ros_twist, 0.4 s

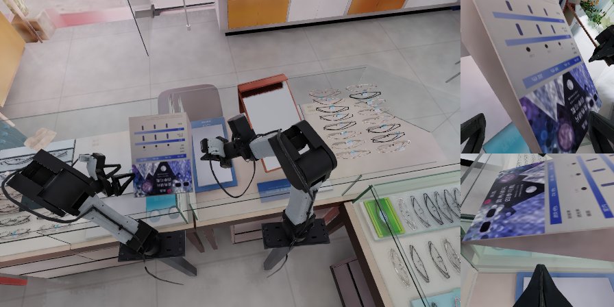R 269 47 272, 5 88 -48, 98 6 21, 0. L 234 319 293, 59 -71 -37, -59 -70 40, 97. Camera -177 -27 1090, 49 -2 -87, -8 -100 -2

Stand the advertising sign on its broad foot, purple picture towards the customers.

right_twist: {linear: {x: -0.008, y: 0.013, z: -0.032}, angular: {x: -0.01, y: -0.01, z: 0.00}}
right_gripper: {position: 0.000}
left_twist: {linear: {x: -0.009, y: -0.014, z: -0.035}, angular: {x: 0.00, y: 0.01, z: 0.01}}
left_gripper: {position: 0.098}
